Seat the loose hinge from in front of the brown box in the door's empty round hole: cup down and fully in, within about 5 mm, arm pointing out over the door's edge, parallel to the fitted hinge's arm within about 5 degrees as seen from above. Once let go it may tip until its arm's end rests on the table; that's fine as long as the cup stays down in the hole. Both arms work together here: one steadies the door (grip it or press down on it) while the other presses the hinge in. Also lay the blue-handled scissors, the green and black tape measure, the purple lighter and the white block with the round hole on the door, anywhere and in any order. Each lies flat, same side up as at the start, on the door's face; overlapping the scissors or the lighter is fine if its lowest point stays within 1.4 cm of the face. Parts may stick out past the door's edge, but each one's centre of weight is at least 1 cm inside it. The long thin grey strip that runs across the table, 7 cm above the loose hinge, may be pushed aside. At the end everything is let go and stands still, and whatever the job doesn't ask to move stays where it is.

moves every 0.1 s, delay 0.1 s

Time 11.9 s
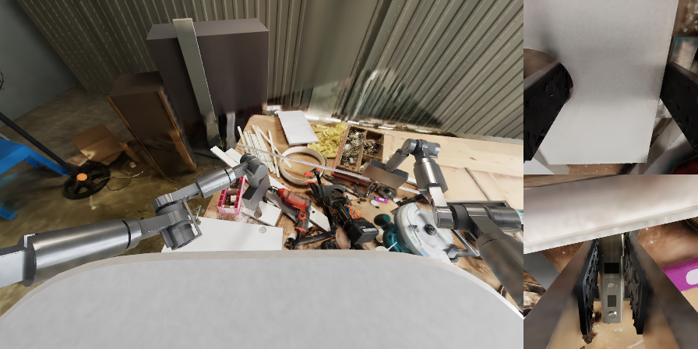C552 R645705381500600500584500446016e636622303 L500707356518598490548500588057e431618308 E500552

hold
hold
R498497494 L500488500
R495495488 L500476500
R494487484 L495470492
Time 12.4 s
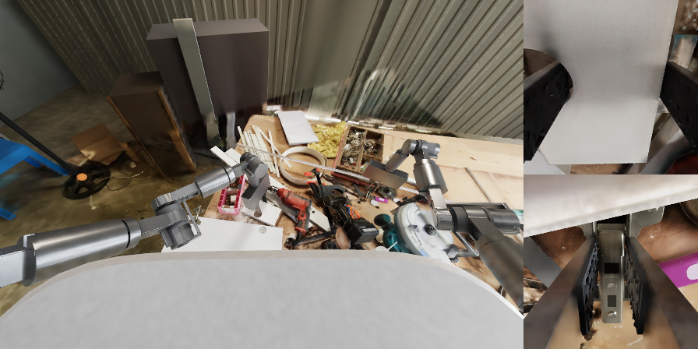C552 R644704379500600500585500447016e636623301 L500702355518598490548500588057e428620308 E500552

R493481481 L492467483
R494471484 L483479467
R494461487 L475490452
R484460488500489500490 L467497446
R472462489500479500490 L462500445
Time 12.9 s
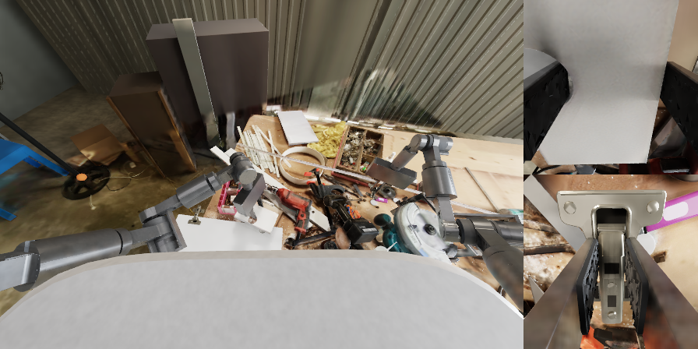C552 R639687370500600500588500452016e639627296 L491691336519598490548500588057e414632300 E500552

R458466488500471500490 L452500457500495501490
R448469487500464500490 L443501468500489500490e464535455
R449478487499464500490 L437503479500487500490e465532452
R453485488500465500490 L435505486499487501490
R455490489500463500490 L437503490500487500490
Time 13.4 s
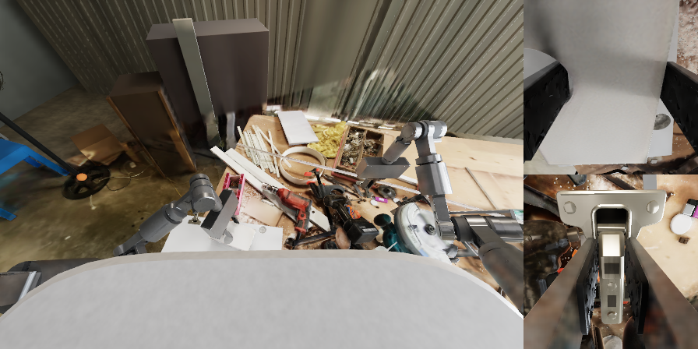C552 R614673363500600500599500514016e636627298 L461691320520598494531500595057e394647280 E500552

R457494489500463500490 L439503490500487500490
R455496489500463500490 L452508492499490501490e471509469
R454498489500463500490 L466512494499493500490e482507473
R454499489500463501490 L482517497500496500490
R455499488500463501490 L494522498
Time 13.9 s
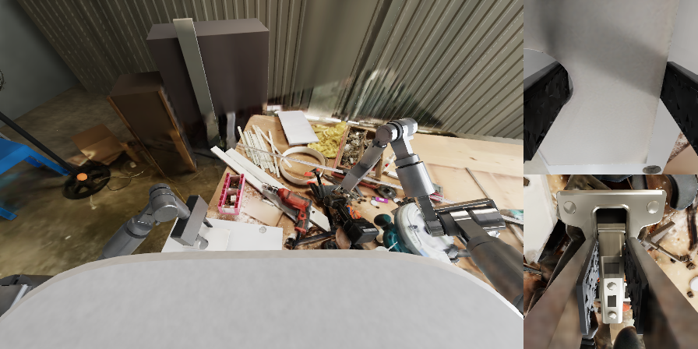C552 R590672357500600499564500577016e629627302 L438696316520598497515500599057e379652267 E500552

R456499489500463500490e478502508 L499519499
R457499489500463500490e476501509 L500513499
R454501489501463499490 L500506499500500500516
R452501489501463498490 L500502500500500500516
R453502488501463498490 L500501500500500500510
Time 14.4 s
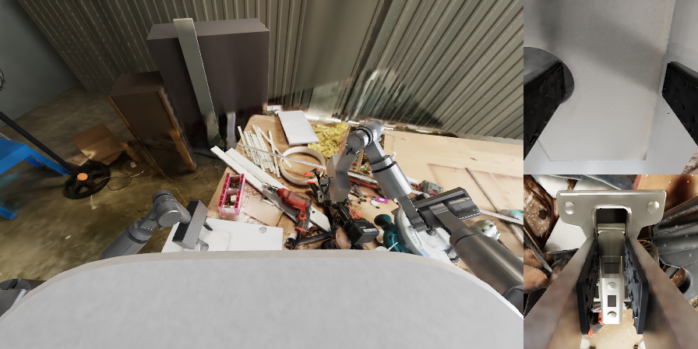C552 R565672349502600500497500600016e617627306 L439702316520598497515500599073e377652264 E500552

R455503489501463498490 L500500500
R456504489501463497490e469499507 L498489501
R456504490502463497490e467500505 L496478501
R456506489501463498490 L507479500500500497500
R458507490501463497490 L518484499499500494500
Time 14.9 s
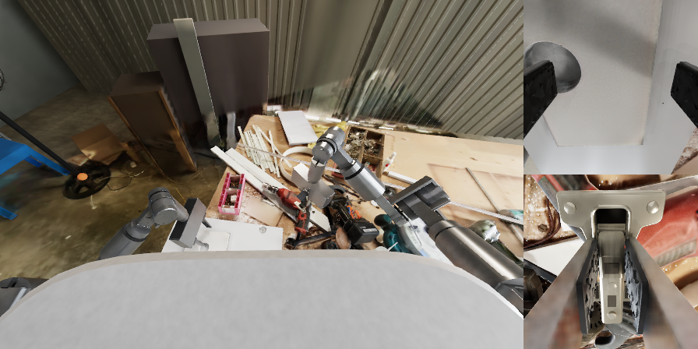C552 R542675343505600505431500572016e602627310 L438696316521598497515500599073e379652265 E500552

R449510488506469499490 L536491498498500490500
R440513486509475501490e462514487 L552495497498500487500e532508492
R438516484510476501490e459519480 L556497496498500486500e535508489
R437518483510477502490 L555498496497500486500
R449519487508481502490 L541505497498500490500
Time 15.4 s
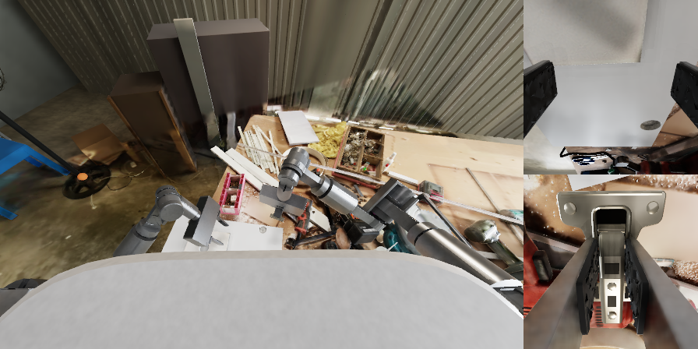C552 R511683335498598521404493527016e586630306 L464692315543590493515500599073e389655263 E500552

R462521490506485502490 L527512498499500493500
R480523495503492501490e488521474 L513518498499500497500
R494524498e491524471 L503523499
R498521498 L500519499
R499515499 L500513499
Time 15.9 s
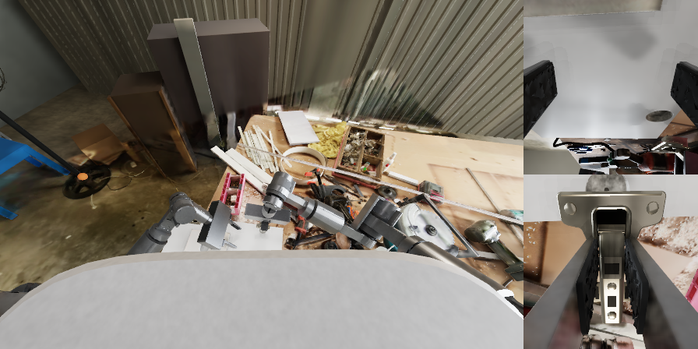C552 R501695332494596526401490513016e580637297 L472701314549587492515500599073e393656259 E500552

R500507500 L500506500e504501495
Re497505493 Le504501497
Re497504493
hold
L500501500
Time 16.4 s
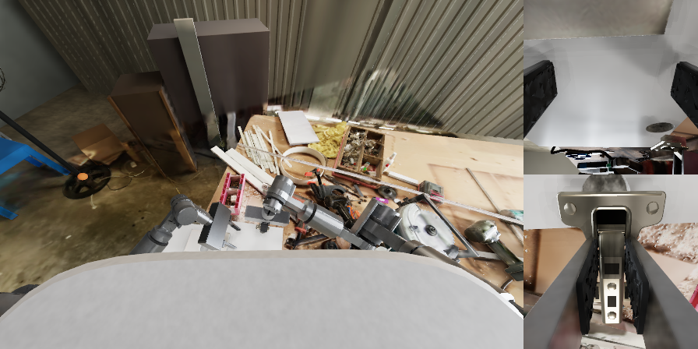C552 R501697333493596526401490513016e579639295 L471703315549587493515500599073e394657257 E500552

L500502500
hold
L500501500
L500502500
L500502500
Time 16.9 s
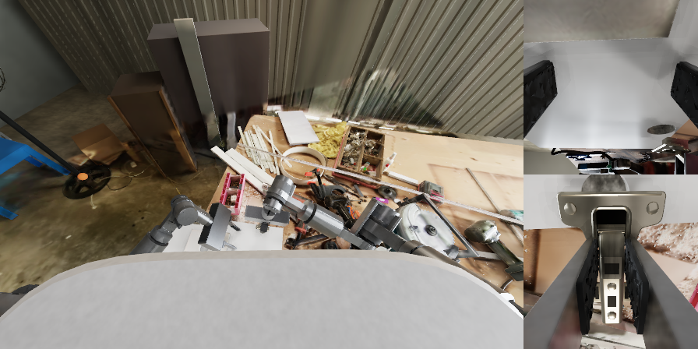C552 R501697333493596526401490513016e579639294 L471703315549587493515500599073e394657257 E500552

hold
hold
L500501500
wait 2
L500501500
R500500499
R500501498
R499501498
R499501498e495506489 L500501500
R500501498e495507488
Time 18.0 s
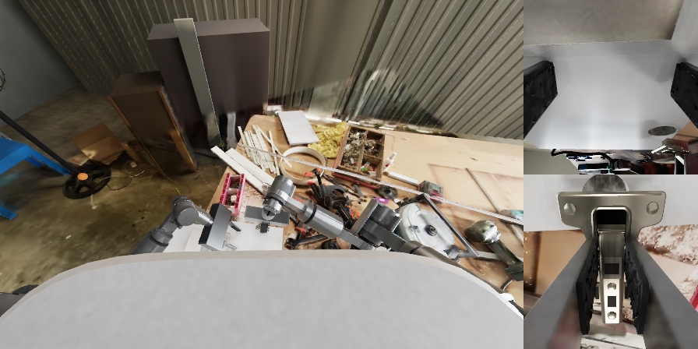C552 R501697332494596527401490513016e579640294 L471704314549587492515500599073e394657257 E500552

R500502497499500500490
R500502498
R499501497 L500501500
R499501497
R500501498499500500490e497504493
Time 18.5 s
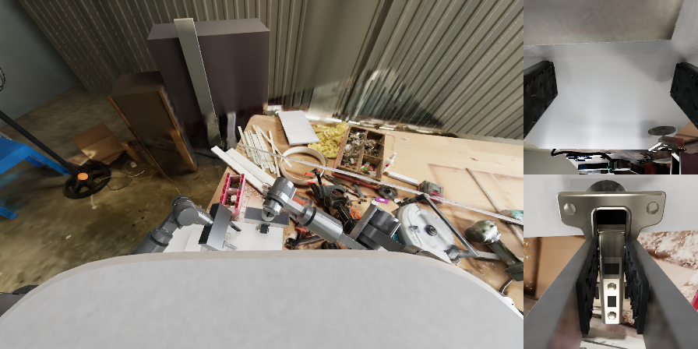C552 R501698331494597525401490513016e578641290 L471704315549587493515500599073e394657257 E500552

R500501499e497504492
R499502500
R500503500
L500501500
R500501500
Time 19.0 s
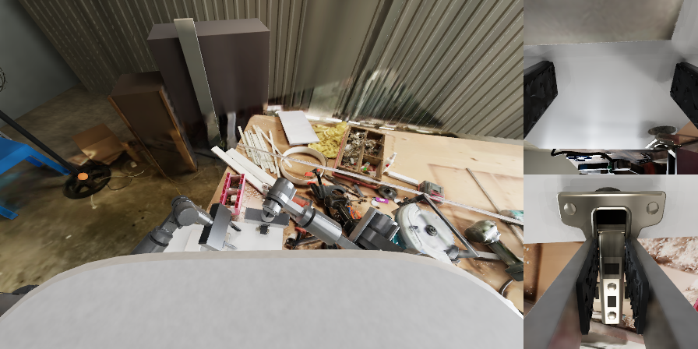C552 R501699330494597525401490513016e577642289 L471704315549587493515500599073e394657257 E500552

R499502500
R500502500
R500502500
R500502500e499503494
Re499504493
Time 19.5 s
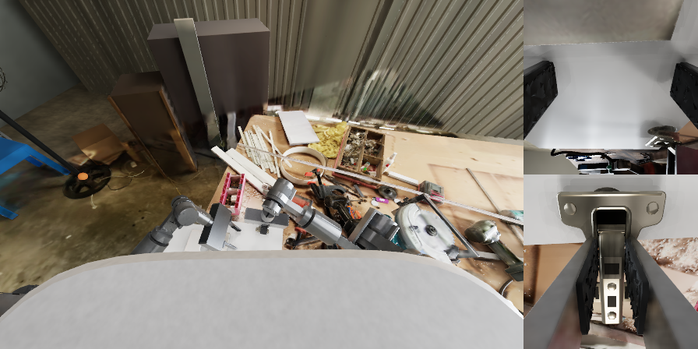C552 R501700331494597525401491513016e577643288 L471704315549587493515500599073e394657257 E500552

R500502499
R499502499
R500502500
R500502500
R500500500
R500500500
R500500499
R500498499
hold
R502500498
R504501495
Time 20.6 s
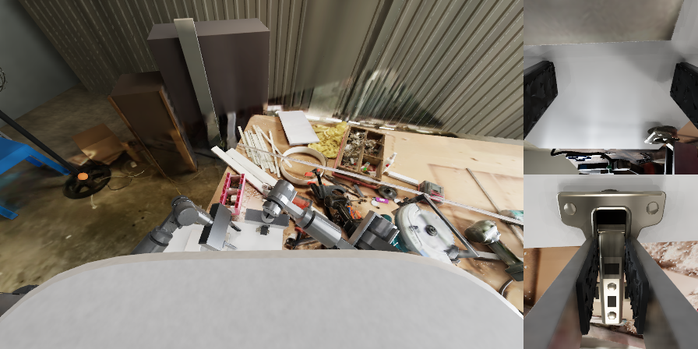C552 R501701330494597525401490513016e577644286 L471704315549587492515500599073e394657257 E500552

R505501495
R505501495
R502502498496499498490
R500503500493500496490
R498503501492500495490 L499501501
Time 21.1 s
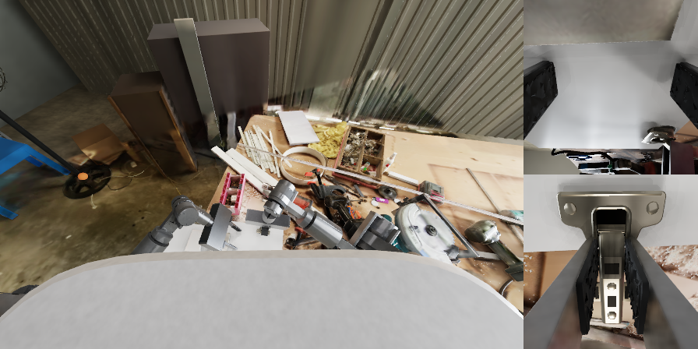C552 R502701329496598521401493514016e576643287 L472704314549587492516500599073e394657257 E500552

R497504502492500495490 L500501501
R497504502494500497490
R498503502495499499490
R499503501497499499490
R499503500
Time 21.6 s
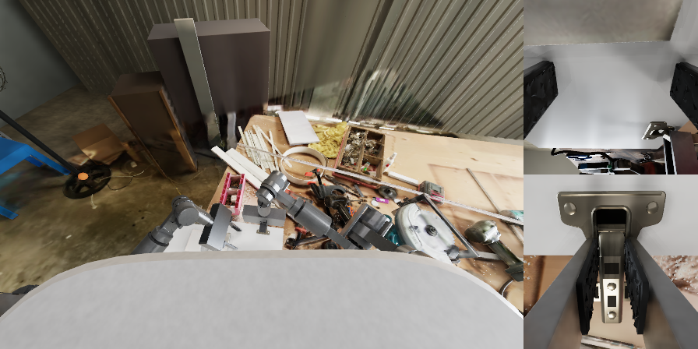C552 R501704330502600509401500513016e570639291 L472704314549587492516500599073e394657257 E500552

R500502500
R500500500
R500500500
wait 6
R500500500500500500522
R500500500500500500522
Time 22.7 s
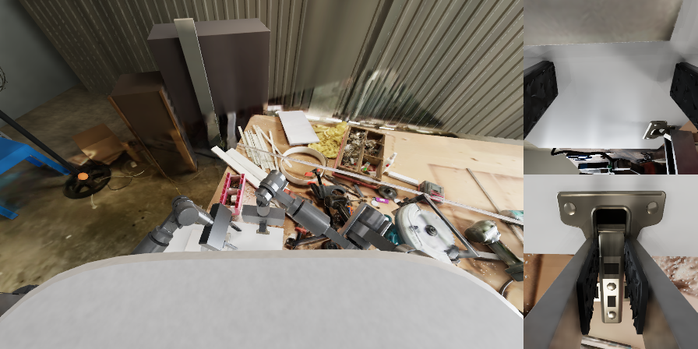C552 R501704330502600510401501512025e569638291 L472704314549587492516500599073e394657257 E500552

R500500500500500500511
hold
L499500500
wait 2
R500488500 L500489500
R500477500 L500478499
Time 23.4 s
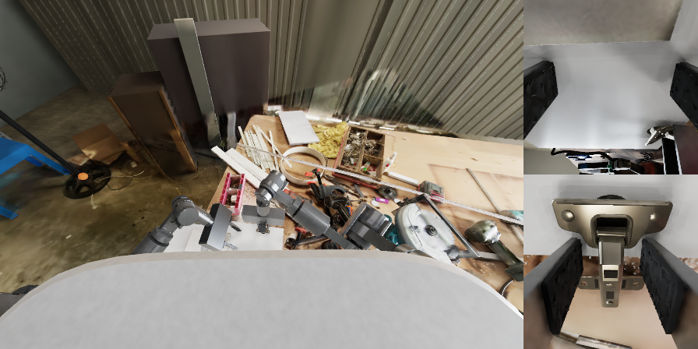C552 R502703330502600509401501512037e570638292 L471703314548587492515501599073e393656258 E500552

R508464503500503500500 L489470503
R516454505499505500500 L479464508501500501500
R533459510497513502500e522491519 L474469512501499502500
R548468514496521502500e533495516 L470477514
R557474516496521502495 L477485511500499501500e495496509
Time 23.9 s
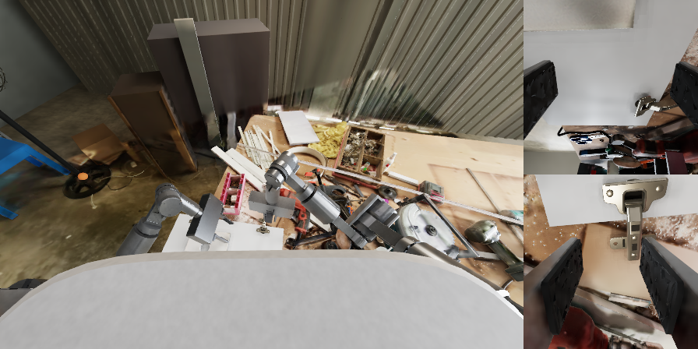C552 R515683334502600505405500532037e577635298 L461687318547588493515500599073e391655264 E500552

R559479516496520502495 L486491506e500498504
R561485516498523500500 L494495503
R562489516500524498500 L498499501
R563493516501524496500
R563495517501524495500
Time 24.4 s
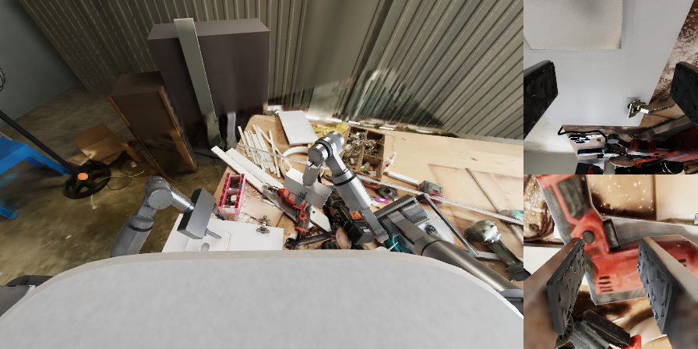C552 R547675343504600501427502569033e596635301 L457685320547588493514501599073e389654266 E500552

R564497516501523495500
R564499516502523494500
R564499516502523494500
R563499516502523495500e536492501
R564499516502523495500e536490501
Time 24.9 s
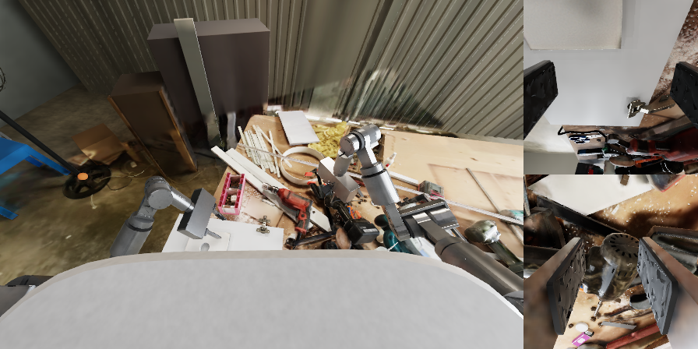C552 R585674353516599500469505595033e614633301 L457685320547588493514501599073e389654266 E500552

R564498517502523495500
R563499516502523495500
R564499516502523495500
R563500516502523495500
R563502516502523494500
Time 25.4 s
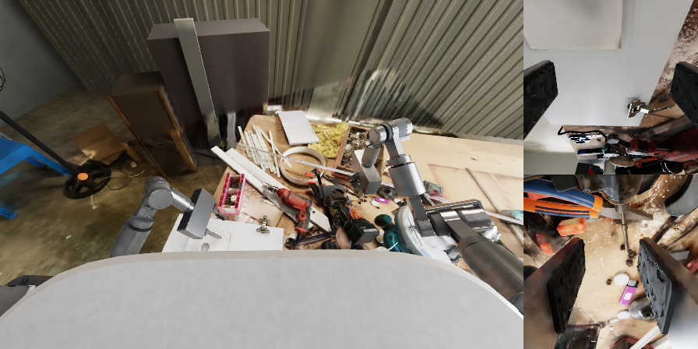C552 R615674361523597495509503600033e627628301 L457685320547588493514501599073e389654266 E500552

R561510515501517496500
R560516514500512497500
R549519512500506498500
R539519510
R526514506
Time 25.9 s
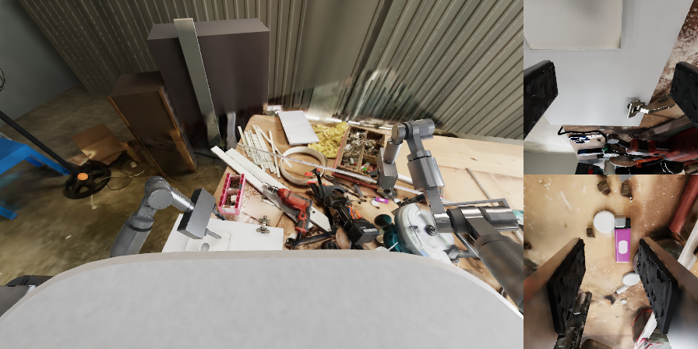C552 R644682369527596492529500596033e636624302 L457685320547588493514501599073e389654266 E500552

R515509504
R506504502
hold
hold
hold
